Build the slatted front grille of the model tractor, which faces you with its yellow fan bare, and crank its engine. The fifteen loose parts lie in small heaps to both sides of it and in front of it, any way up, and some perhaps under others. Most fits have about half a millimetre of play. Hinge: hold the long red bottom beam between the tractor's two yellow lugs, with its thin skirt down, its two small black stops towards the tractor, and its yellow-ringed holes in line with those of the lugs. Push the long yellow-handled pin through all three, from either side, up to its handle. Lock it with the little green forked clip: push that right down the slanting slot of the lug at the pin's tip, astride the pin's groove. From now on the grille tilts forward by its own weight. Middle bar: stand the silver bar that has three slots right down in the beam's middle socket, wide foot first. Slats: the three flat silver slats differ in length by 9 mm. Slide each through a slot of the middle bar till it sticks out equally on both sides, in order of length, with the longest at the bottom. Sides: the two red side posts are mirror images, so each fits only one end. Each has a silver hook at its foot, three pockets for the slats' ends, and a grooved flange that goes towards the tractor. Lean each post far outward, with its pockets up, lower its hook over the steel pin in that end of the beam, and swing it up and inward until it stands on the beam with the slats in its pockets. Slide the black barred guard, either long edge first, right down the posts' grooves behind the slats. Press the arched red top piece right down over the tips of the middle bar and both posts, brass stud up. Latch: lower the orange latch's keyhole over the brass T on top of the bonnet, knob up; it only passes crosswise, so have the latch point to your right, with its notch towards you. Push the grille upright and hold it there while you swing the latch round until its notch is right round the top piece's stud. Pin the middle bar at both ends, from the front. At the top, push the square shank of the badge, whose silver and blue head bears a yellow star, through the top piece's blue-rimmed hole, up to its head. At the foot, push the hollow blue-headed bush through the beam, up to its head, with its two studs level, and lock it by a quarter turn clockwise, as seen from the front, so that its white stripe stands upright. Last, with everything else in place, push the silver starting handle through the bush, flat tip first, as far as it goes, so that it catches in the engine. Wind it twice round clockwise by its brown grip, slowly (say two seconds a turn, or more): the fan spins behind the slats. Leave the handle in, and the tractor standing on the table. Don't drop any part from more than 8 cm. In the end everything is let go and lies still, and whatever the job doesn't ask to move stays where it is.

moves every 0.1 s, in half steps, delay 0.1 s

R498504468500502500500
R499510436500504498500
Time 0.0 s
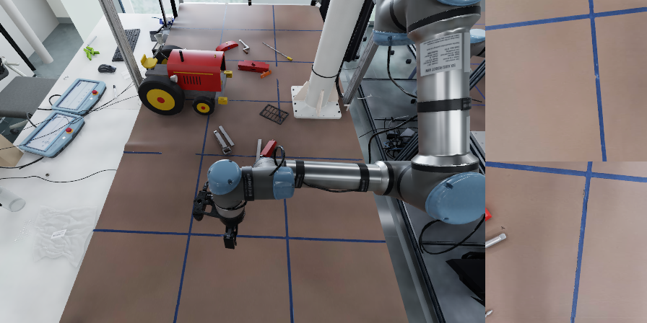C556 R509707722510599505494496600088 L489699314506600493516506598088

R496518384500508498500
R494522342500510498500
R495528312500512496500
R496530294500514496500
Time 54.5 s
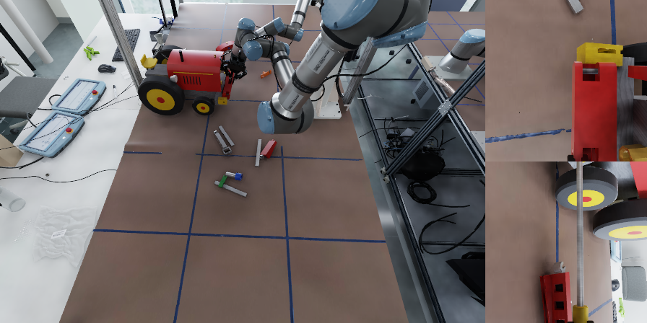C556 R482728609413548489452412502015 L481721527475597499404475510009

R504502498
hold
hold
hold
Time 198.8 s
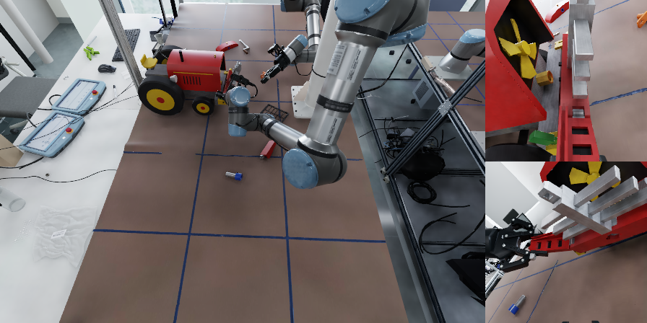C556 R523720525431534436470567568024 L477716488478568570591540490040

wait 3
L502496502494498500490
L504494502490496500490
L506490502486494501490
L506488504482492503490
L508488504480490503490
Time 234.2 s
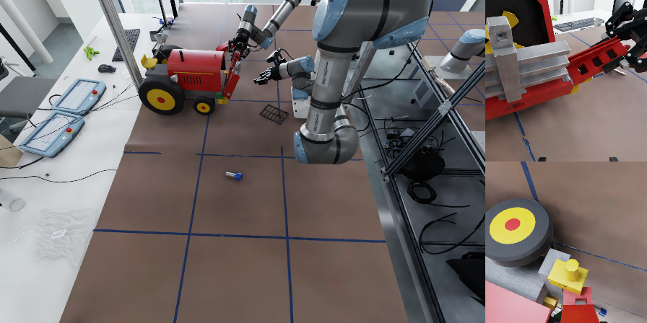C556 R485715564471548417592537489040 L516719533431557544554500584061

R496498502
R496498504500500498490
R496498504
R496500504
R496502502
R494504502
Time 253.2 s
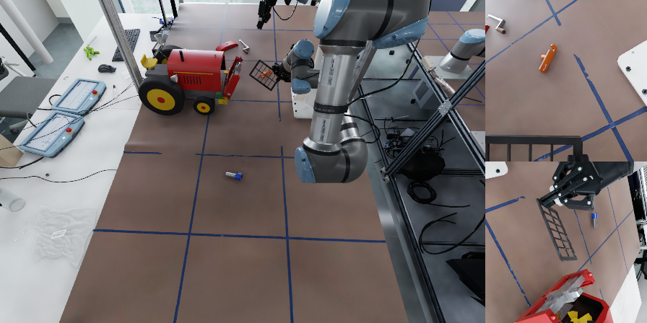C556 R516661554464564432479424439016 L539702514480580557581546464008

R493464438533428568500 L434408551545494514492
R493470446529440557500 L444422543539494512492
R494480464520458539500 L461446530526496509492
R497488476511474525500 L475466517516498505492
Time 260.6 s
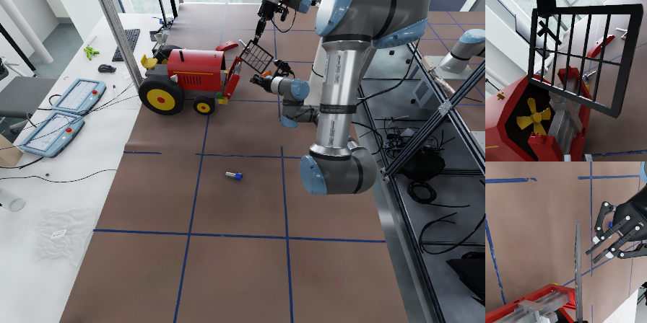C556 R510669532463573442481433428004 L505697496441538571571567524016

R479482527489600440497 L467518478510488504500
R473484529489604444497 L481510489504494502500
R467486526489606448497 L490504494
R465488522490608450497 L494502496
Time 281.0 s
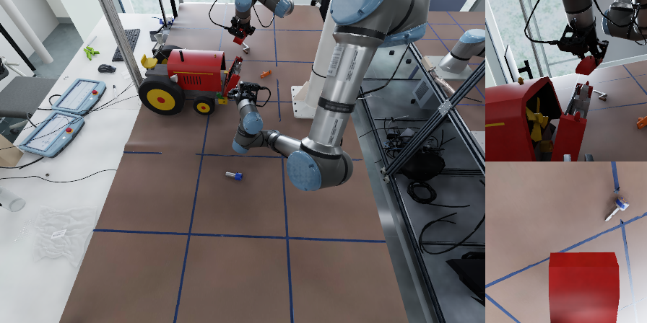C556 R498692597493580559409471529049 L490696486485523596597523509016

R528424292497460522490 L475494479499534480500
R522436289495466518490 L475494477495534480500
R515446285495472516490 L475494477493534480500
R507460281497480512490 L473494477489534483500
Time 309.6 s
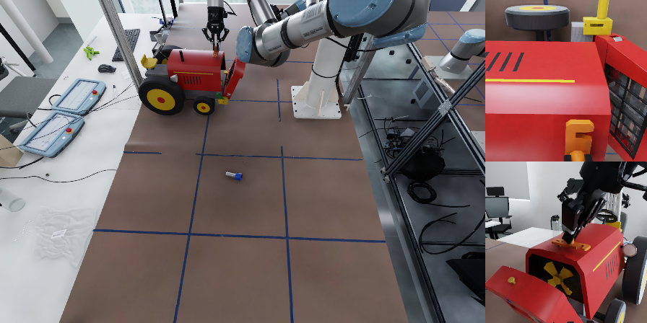C556 R506685561417534457454501589015 L463679536495587451599500490015

L500510500
L500508500
L500508500
L500508500
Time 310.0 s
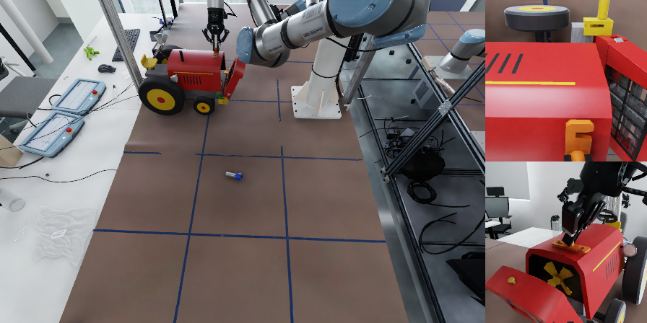C556 R506685561417534457454501589015 L463680536495587451599500490015

L500510500
L500510500
L500508500
L500506500
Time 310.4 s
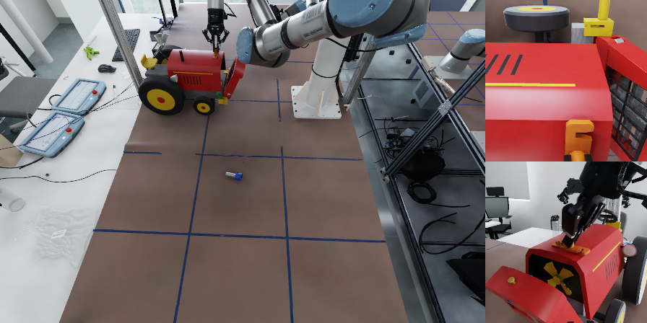C556 R506685561417534457454501589015 L463681536495587451599500490015

L500500500
hold
L500498500
L502496500
L502494500
L502494500
R504504496486506493489 L502496500
R508506492471512487489 L502496500
R513512485447522475489
R519518477428530465490
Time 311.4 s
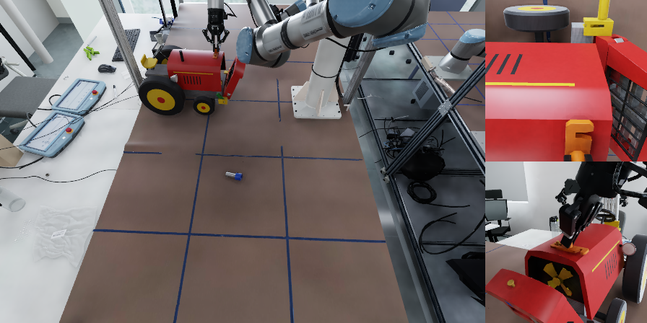C556 R506685560416534457457509590009 L463681536495587451599500490015

R521520473414536460500
R521522469406540457500
R520524465402542455500
R518524463398542453500
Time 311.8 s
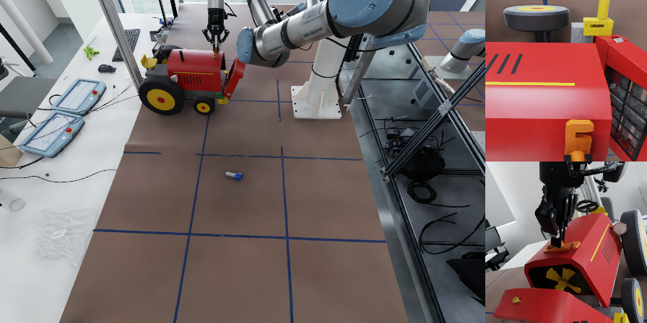C556 R508687557415532458475546585004 L463680536495587451599500490015

R516526461396540453496
R514526461396540453514
R512526459396540453500
R510526457396540453500
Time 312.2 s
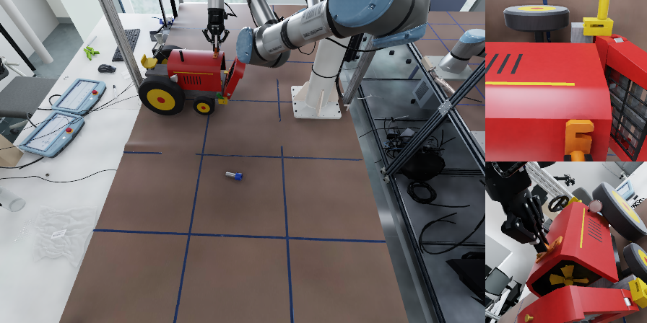C556 R510690553414531459501581559002 L463680536495587451599500490015

R508526458396540455500
R506526456396538455494
R504526456394538455486
R502526456394538455486
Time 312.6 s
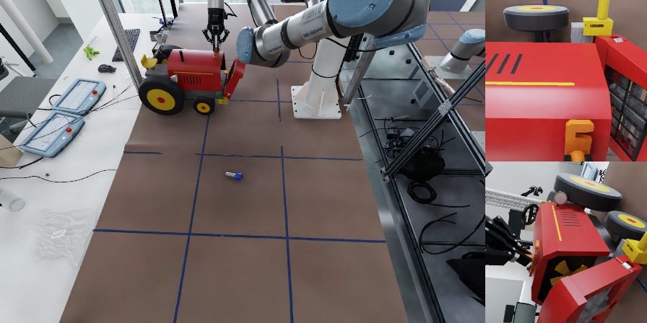C556 R511693548413530460525595517018 L463680536495587450599500490015

R500526456394538455486
R498526454394536455495
R498526454394536457500
R496524454394536457500
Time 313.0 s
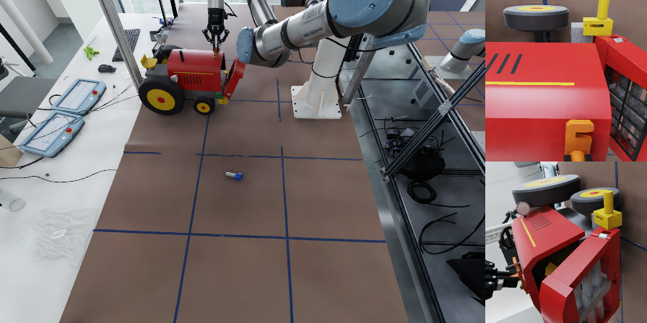C556 R510696542412528461541586471004 L463680536495587450599500490015

R494524456392536457500
R492524456392536457496
R492524458392534457514
R490524458392534457500
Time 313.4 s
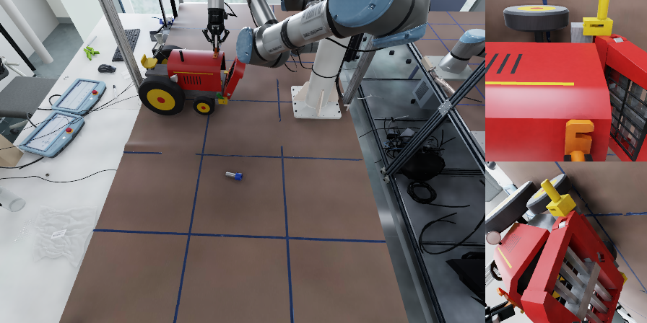C556 R510698537411527462546556431004 L463680536495587450599500490015

R490520464406530465500
R491518470420526470500
R479506481445518481494
R465496490465510488486
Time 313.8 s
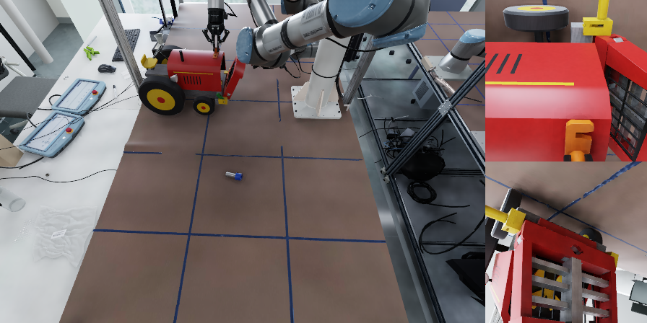C556 R508701533411525463542519411019 L463680536495587450599500490016

R460488496482506493486
R458486500490502496486
R464488502496502498494
R470486501
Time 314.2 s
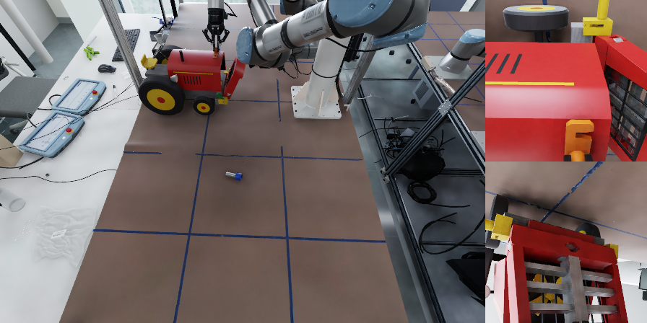C556 R504700533410525463540511409005 L463680536495587450599500490016

R480490501
R486494501
R492496500
hold
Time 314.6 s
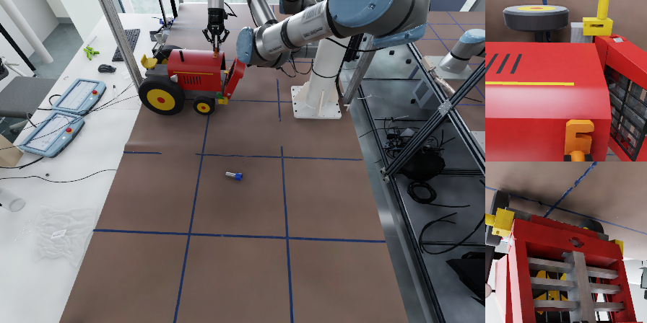C556 R501698533410525464540510409004 L463680536495587450599500490016

hold
hold
R490494500500498496496
R480486501500498494514
R472480501500500490500
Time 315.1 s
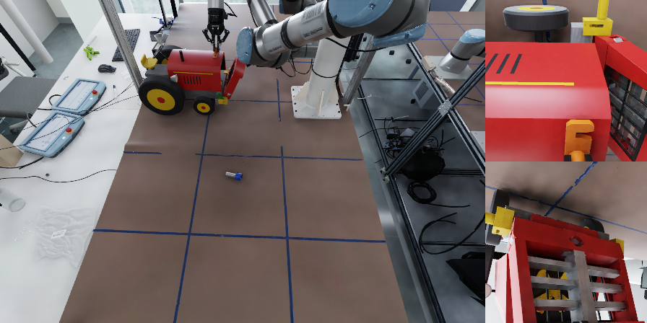C556 R500698533411525463540510409004 L463680536495587450599500490016

R464476504499500486500
R460474506499500484500
R458474506499500482494
R456476506497500482486
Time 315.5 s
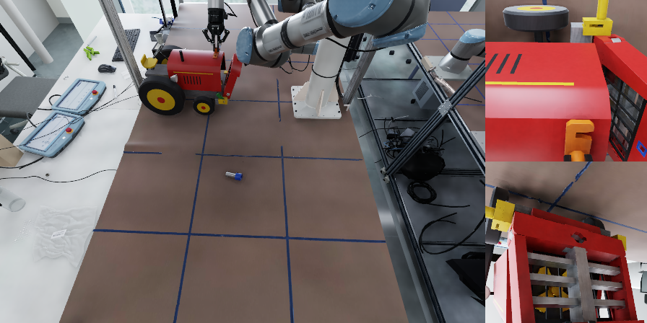C556 R496695533412530463541507409018 L463680536495587450599500490015

R456476506497500482486
R454478506497500482486
R454480506499500482495
R458482506499500484500
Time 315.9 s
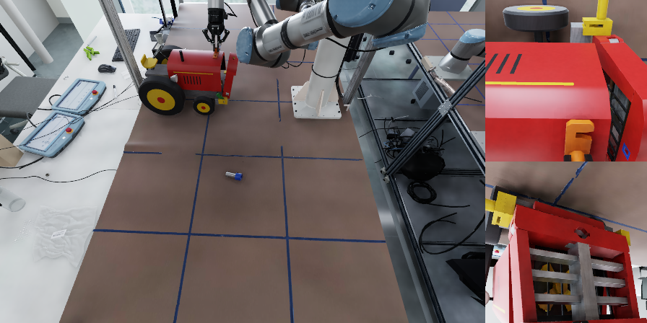C556 R491692533415536462542503409004 L463680536495587450599500490015

R464486506499500486500
R470488505500500490500
R478492503500500492496
R484494503500500494514
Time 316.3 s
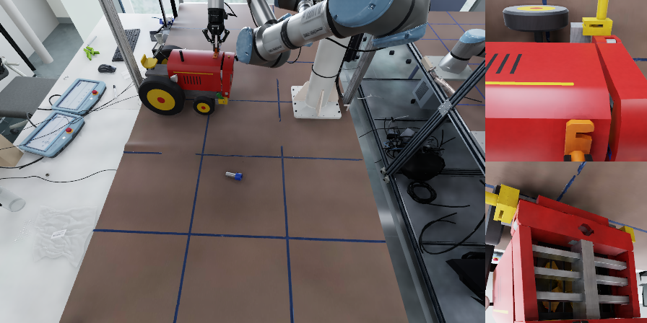C556 R486690534417541462542501409004 L464680536495587450599500490015

R488496501
R492498500
R496498500
R498500500500500500494
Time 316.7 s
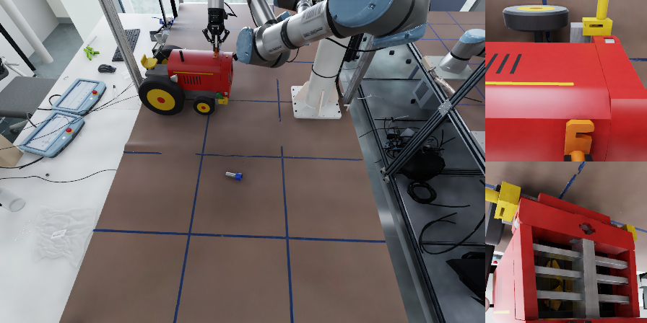C556 R486690534418543462542499409018 L464680536495587450599500490015

R496498504500502502487
R496498504500502502487
R496498504500502502487
R498502502500500500495
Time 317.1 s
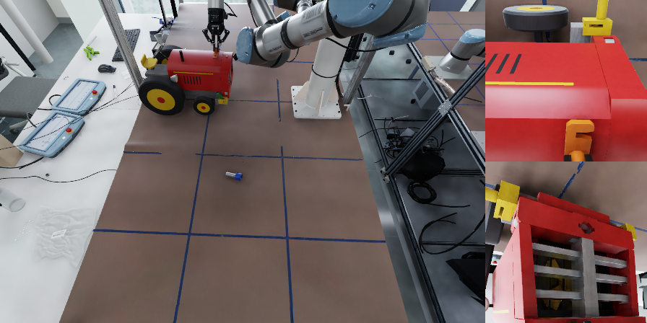C556 R485690534418542462542500409005 L464680536495587451599500490015

hold
hold
hold
R498502502
hold
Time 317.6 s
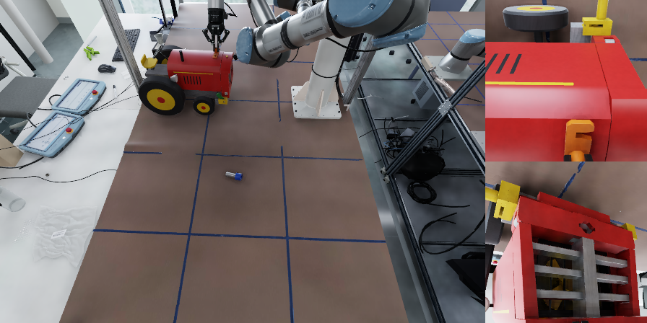C556 R485690534418542462542500409005 L464680536495587451599500490015

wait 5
R500500500500502504496 L498500500500498498490
R500500500498502506514 L498502502498496496490
R500500500498504510500
R500500500497506514500
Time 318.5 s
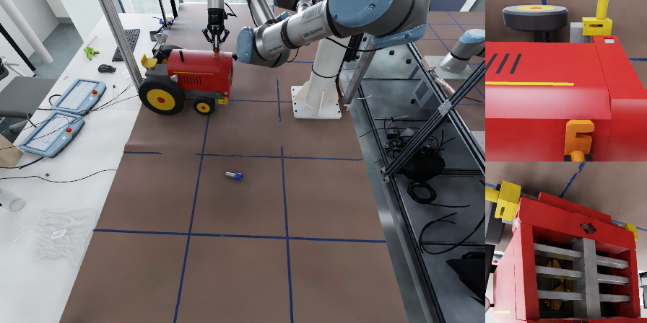C556 R485690535417541463541500409002 L463681536496587450600499491015

R500500498497508516500 L500500500500506498490
R496500502497510518494 L502500500500516500490
R492500504497510520486 L506500498500530500490
R494498504497510520486 L510502496500542500490
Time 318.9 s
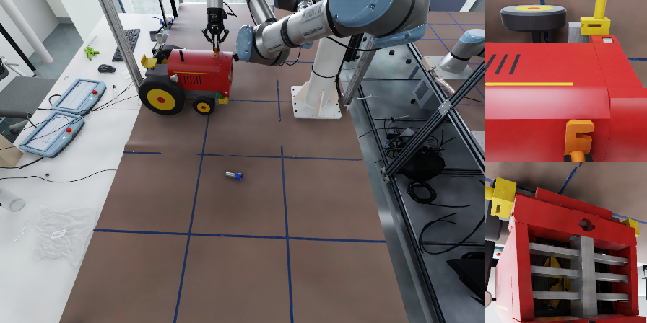C556 R485690534413535464539501408018 L463680537495587450599499488015

R494498504497508518486 L512506493498550500490
R498498500497506516495 L516506493498554500490
R500498498497504512500 L518506493498556500490
R500498498498502508500 L520506491498558498490
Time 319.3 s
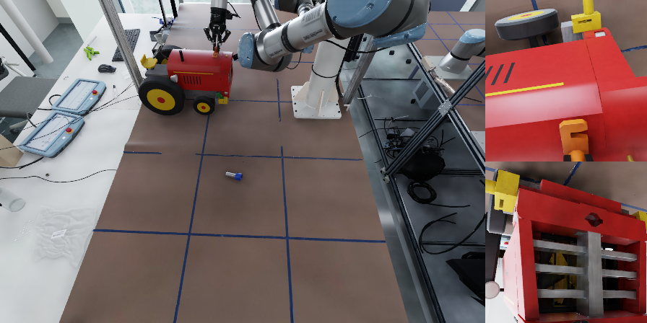C556 R484690535410528467535503407004 L463680536484586452594500467016

R500500500500500500500 L500500500500500500490
R500500500500500500496 L500500500500500500490
R500500500500500500514 L500500502500490500490
L500500500500494500490
